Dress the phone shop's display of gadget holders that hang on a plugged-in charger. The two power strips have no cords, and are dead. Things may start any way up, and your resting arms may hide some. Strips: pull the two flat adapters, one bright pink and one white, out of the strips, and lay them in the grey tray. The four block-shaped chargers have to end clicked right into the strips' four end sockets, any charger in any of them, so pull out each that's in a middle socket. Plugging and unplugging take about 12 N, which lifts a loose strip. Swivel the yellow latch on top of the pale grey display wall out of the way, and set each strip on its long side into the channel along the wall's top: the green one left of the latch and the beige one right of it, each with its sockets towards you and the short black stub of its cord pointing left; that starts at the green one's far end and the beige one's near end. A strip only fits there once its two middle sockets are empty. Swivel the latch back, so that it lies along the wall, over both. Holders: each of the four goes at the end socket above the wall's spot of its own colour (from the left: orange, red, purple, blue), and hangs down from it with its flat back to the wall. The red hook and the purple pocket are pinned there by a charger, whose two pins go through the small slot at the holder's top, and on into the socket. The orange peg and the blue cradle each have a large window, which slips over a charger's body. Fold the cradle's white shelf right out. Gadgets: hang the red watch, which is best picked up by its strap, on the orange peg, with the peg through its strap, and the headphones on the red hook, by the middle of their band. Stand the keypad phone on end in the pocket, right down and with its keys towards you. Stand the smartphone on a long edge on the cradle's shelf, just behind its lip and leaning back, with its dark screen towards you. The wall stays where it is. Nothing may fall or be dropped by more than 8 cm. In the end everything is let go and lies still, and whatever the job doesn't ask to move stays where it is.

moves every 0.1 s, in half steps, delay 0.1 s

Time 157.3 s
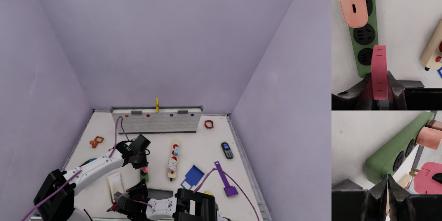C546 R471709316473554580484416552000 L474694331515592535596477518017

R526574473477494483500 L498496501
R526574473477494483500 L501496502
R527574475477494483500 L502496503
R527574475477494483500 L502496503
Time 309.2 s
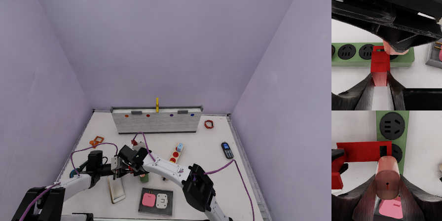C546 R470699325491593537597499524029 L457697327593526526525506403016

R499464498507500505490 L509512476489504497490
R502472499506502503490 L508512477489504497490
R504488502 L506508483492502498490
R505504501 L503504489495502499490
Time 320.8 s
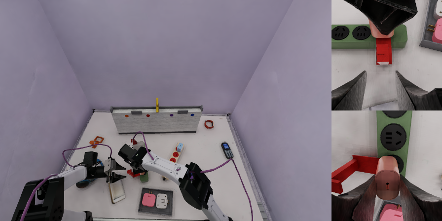C546 R469702328491592539597499524029 L449701324594528522522501403040

L502492487498502492500
L501492490498502492500
L502490492499502494500
L502492492496500493500
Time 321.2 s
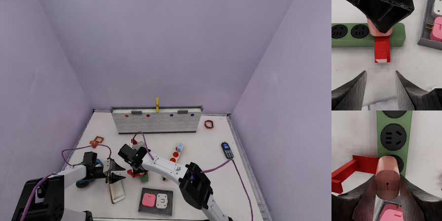C546 R469702328491592539597499524029 L448701323594528521521501402040

L502492496497500495500
L502494499
L500496500
hold
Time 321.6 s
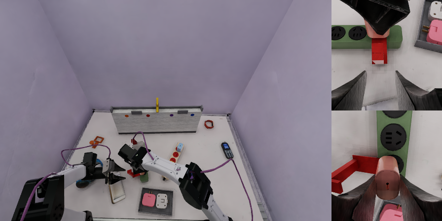C546 R469702328491592539597499524029 L449700322595526520521499402040

hold
hold
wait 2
R503510498
R502518496
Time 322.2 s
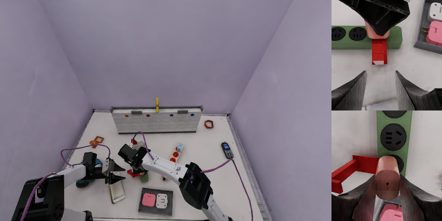C546 R469702328491592539597499524029 L448700322595525520521499402040

R512534489496500493490
R523546480490500487490
R533558474486500483490
R544572468483500478490
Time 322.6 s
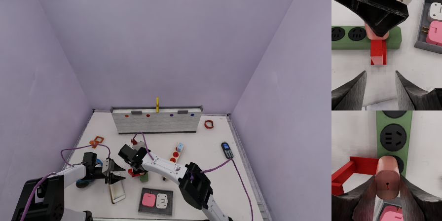C546 R469703329491592539597499524029 L448700322595525520521499402040

R548580463479500475490
R554588457477500472490
R552578458477500472490
R552578458477500472490
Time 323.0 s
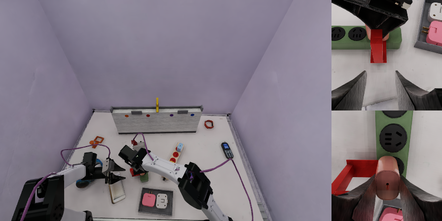C546 R469705329492592539597499524029 L448700322595525520521499402040

R552578458478500474490
R552578458478500474490
R536554470485500481490
R521528484491500489490
R507502496499502498490
R493478508504502507490
R493478508504502507490
R494480506504502507490
R497484502502500503490
R501490497
R506496494499500498490
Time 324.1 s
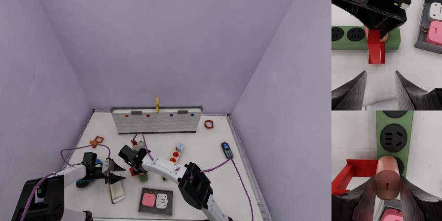C546 R469704329491591540597499524029 L448700322595525520521499402040

R507502492496500498490
R508500493
R508500493
R508500493
R507500492
R507500492
R507500492
R508500493
R508500493
R507500492
R507500492
R507500492
R508500493
R508500493
R508500493
R505500493
R505500493
R506500494
R504500495
R504500495
R503500494
R504500495
R504500495
R502500496
hold
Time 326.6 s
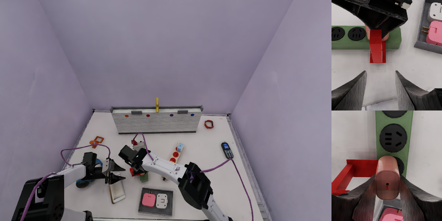C546 R469705329491592539597499524029 L448700322595525520521499402040

hold
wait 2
R497500499500500500522
R498500501500500500522
R498500501500500500521
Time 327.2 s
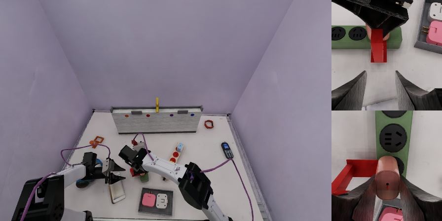C546 R470705328492592538597498524037 L448700322595525520521499402040

R492496509
R486484512507502508500
R485474513509502508500
R489452513510498513500
R493430516512496516500
R508416518511488515500
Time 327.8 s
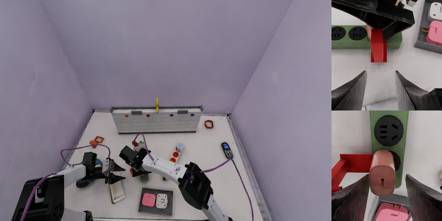C546 R472704326494593536597497525049 L448700322595525520521499402040

R517414518507480512500
R538438522499470503500
R553468520493460492500
R566492518488452484500
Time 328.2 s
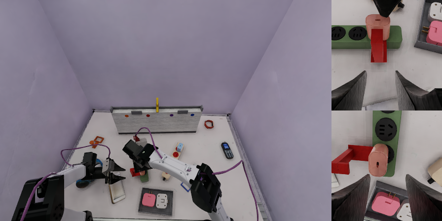C546 R475693329485592537595502531049 L448700322595525520521499402040

R569502511484446479500
R568498509484442479500
R568492509485442481500
R567490512485440481500
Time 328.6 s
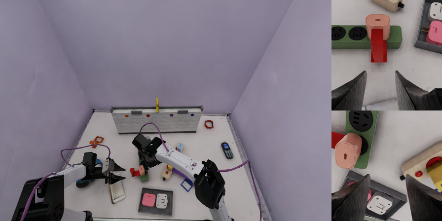C546 R486694331488596526586497550049 L448700322595525520521499402040

R567488512484440484500
R566486515484440484500
R562486515485444486500
R540484514491454492500
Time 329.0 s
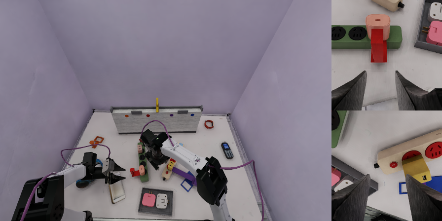C546 R498694332494599513572495570049 L448700322595525520521499402040

R530488515493460492500
R523490517494464494500
R523492519495466496500
R514494517496472498500
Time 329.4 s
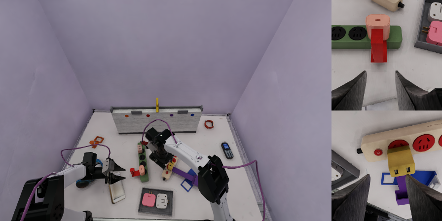C546 R505694333498600507558495581049 L448700322595525520521499402040

R512500521496478498500
R507504517497480499500
R505506516497482499500
R505510516497484499500
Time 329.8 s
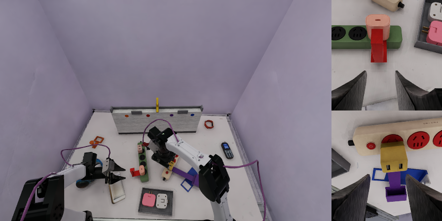C546 R508693334500600505550496586049 L448700322595525520521499402040

R504514514497488499500
R503520512497490499500
R499518510497492499500
R498518508497494499500
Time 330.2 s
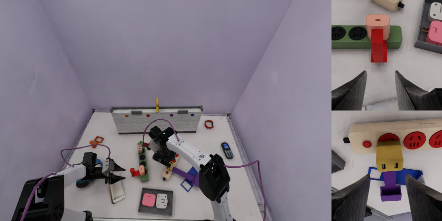C546 R509693335500600505547496588049 L448700322595525520521499402040

R499518505496494498500
R498518504
R498518504
R496518505
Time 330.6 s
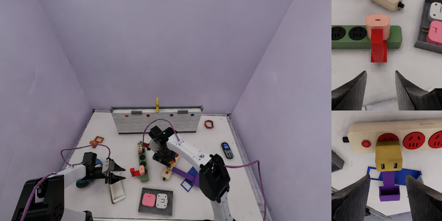C546 R510693335500600505545496589049 L448700322595525520521499402040

R496518505
R496514505
R496504505
R496496505
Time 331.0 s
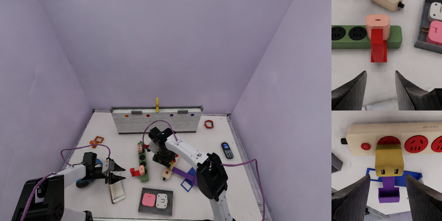C546 R510697335502600502544497590049 L448700322595525520521499402040

R494492506
R496492505
R496492505
R496492505
R496492505
R496494505
R498496504
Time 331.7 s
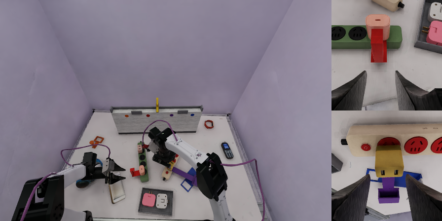C546 R509696335501600502544497590049 L448700322595525520521499402040

hold
hold
R501496502502500503513
R501494502503496505513
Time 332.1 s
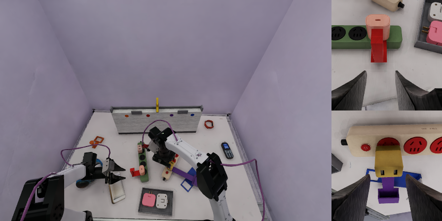C546 R509696335501600502544497590050 L448700322595525520521499402040

R501508502502496503510
R503520498497496499500
R506530494495498496500
R508538491492498493500
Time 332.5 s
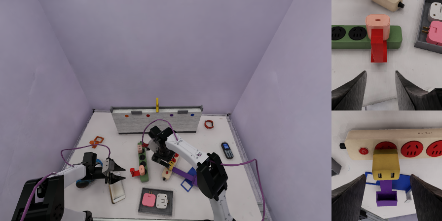C546 R508696337499600504543497590061 L448700322595525520521499402040

R509540488491498492500
R511546487488498491500
R513550486488498491500
R513550486488498491500
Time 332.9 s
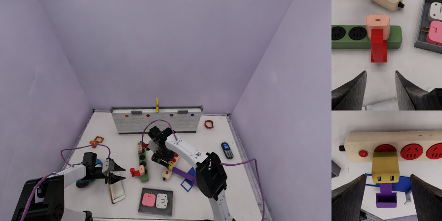C546 R508698337499600503543497590061 L448700322595525520521499402040

R513546486490498490500
R513546486490498490500
R513548483489498488500
R513546483489498488500
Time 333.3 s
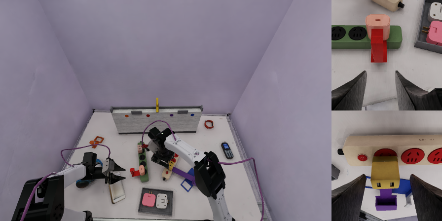C546 R508700337500600502543498590061 L448700322595525520521499402040

R513540483490498490500
R513536483491500492500
R514530485491500492500
R513530483491498492500
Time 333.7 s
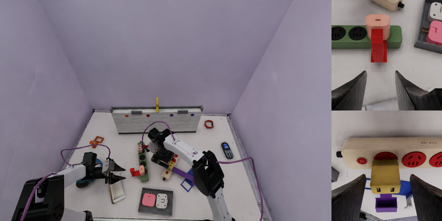C546 R508702337501600501543498590061 L448700322595525520521499402040

R513530483491498492500
R513530483491498492500
R513528483491498492500
R509520488494500494500
R506508494
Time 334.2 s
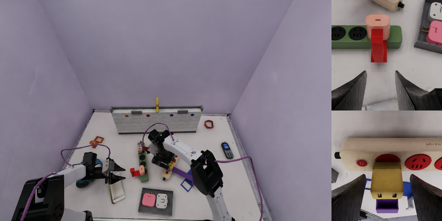C546 R509705336504600498543500590061 L448700322595525520521499402040

hold
R498494501
R497494502
R497494502
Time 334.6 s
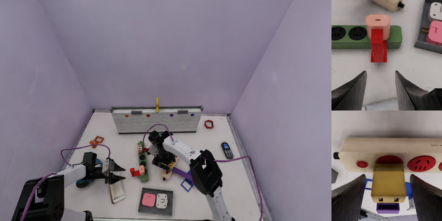C546 R510706335505600497543501590061 L448700322595525520521499402040

R499494503
R499494503
R499494503
R499494503
R499494503
R498494501
R498494501
R498494501
R499494503
R499494503
R498494501
R498494501
R498494501501500502460
R498496501501500502460
R498496501501500502460
R498496501501500502460
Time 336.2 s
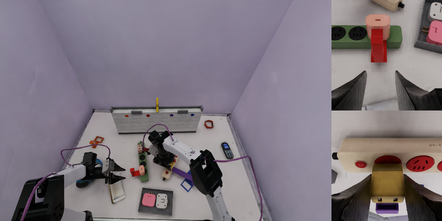C546 R510706335505600497543500590040 L448700322595525520521499402040

R498496501501500502460
R498496501501500502460
R497496499
R497496499
R500496500
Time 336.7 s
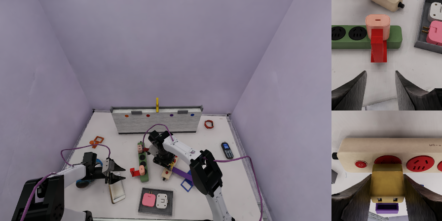C546 R510706336505600497543500590040 L448700322595525520521499402040

hold
R503498498
R502500496
R502500496
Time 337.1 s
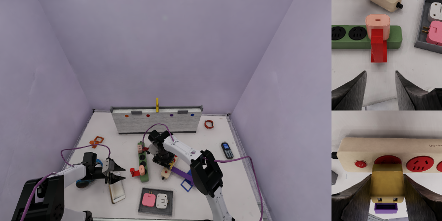C546 R509706336503600498543500590040 L448700322595525520521499402040

R503500498
R503500498
R503500498
R502500496
R503500498
R503500498
R503500498
R502500496
R502500496
R503500498
R503500498
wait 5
R499492498 L500500500500500500523
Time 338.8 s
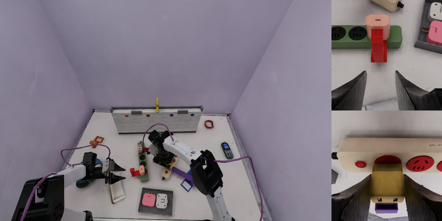C546 R509706336504600498543500590040 L448700322595525520521499402040

R501484497499500498490 L500500500500500500523
R501464497 L500500500500500500518
R501442497501500497490
R496416505505502501490
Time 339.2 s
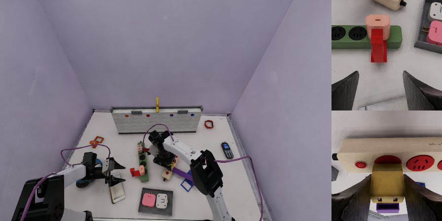C546 R511705334506600496543501590040 L448700322595525520521499402063

R493398511512504505490
R496390521521508509490
R501390530530512513490
R504396544541516515490
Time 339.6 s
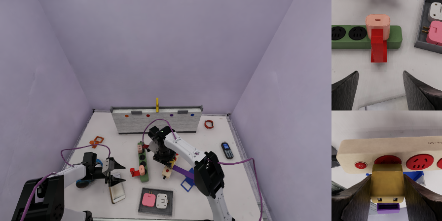C546 R510694334504600497544501590040 L448700322595525520521499402063

R507402556550520519490
R508408569556524521490 L502500499
R508416578559526522490 L504498500500500504500
R505424585561528522490 L507498500499500510500
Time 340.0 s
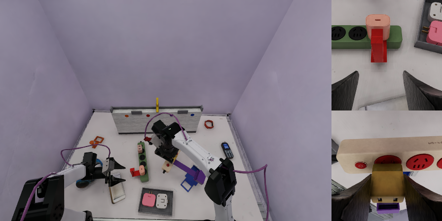C546 R512680336494599513550492586040 L448700322595525520521499402063

R501426590562528524490 L510498501499500514500
R496424593565528525490 L513496502499500519500
R494414598569528527490 L513496502497498523500
R494406602572528528490 L515498503495496528500
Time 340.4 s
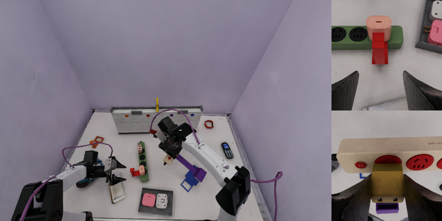C546 R514672341488594532560481578040 L450699323593531519521500402063

R494400605573530530490 L517500506494496534500
R496394609574530531490 L517498509494494538500
R494390610576532532490 L515496514495492540500
R494384610577530534490 L512492521495490540500
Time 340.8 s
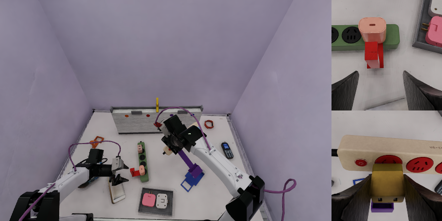C546 R516663347484584552570473566040 L454699322588545516519499402063

R496378609577532534490 L512492521495490540500
R496370609580532535490 L510494517493490541500
R494384598568526530490 L503496512495490531500
R495380595569528532490 L502498511495490531500
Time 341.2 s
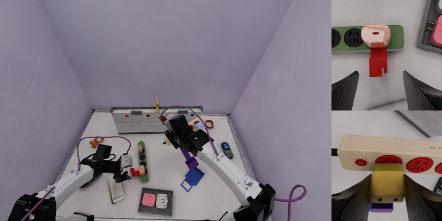C546 R517655354482569570579467553040 L458698324579559516519501402063

R497372594572528532490 L503498510494490534500
R500362597578530536490 L510496510494492538500
R501370585569526532490 L508496509496494530500
R502358584573528534490 L502502508495490531500
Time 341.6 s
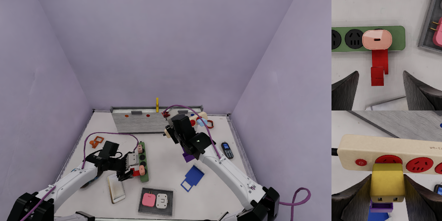C546 R518650360483556581584466541040 L460696325570570515520502402063

R500370572561524530490 L491506505495490524500
R503362572567526533490 L501500509495492528500
R506356575571526535490 L508496509496494530500
R507366568565524532490 L506496510498494524500
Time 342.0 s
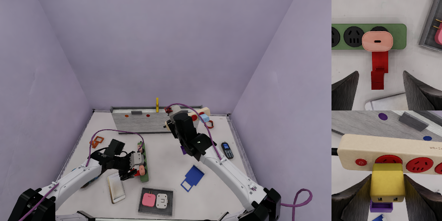C546 R518644365486543589589466530040 L461697325561578514522501402063

R509356568568524534490 L507496508498494529500
R509356576568524534490 L502498508496492533500
R506370566561520530490 L502496508497494527500
R504376574558520529490 L505494509498494529500
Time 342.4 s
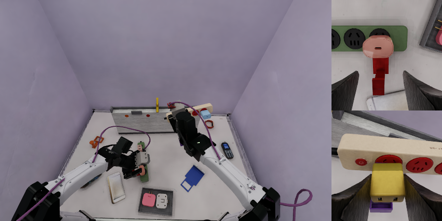C546 R519636371489528595593470519041 L464696326551585513521502402063

R497398587551518524490 L501496506497494532500
R489412605546514520490 L507494508497494539500
R482424612542512517490 L512492509496494541500
R480422609540508516490 L506494506494494542500
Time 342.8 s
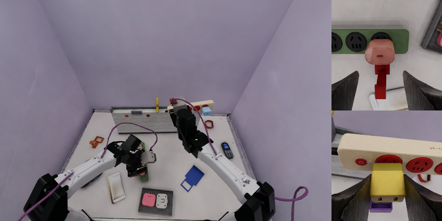C546 R520635379494521598595472512041 L467695327539591511521502402063

R478418586542504517490 L500494504494492542500
R478416570543502519490 L498496504494492542500
R477422557545502518490 L496496500496492541500
R476432551544502516490 L496496500496494541500
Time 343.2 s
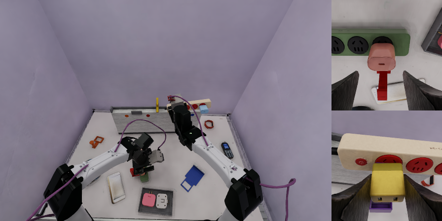C546 R519640387496521598596472510041 L471695329523597508521503402063

R479432544541502515490 L490496499498494533500
R482448541538502513490 L486498499499496526500
R484460537535502512490 L485500497500496521500
R484468537532502512490 L487500501499496519500
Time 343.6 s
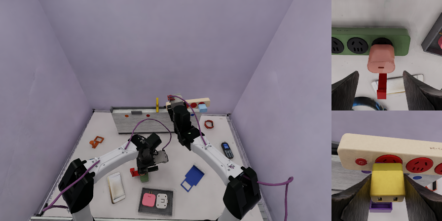C546 R518639389496517598596474508041 L472695329511599505522503403063

R484464537531502510490 L495498503502498515500
R484458537531502510490 L495500503503498512500
R485454534532502512490 L494500501503500512500
R485454534534502511490 L495498503503500512500
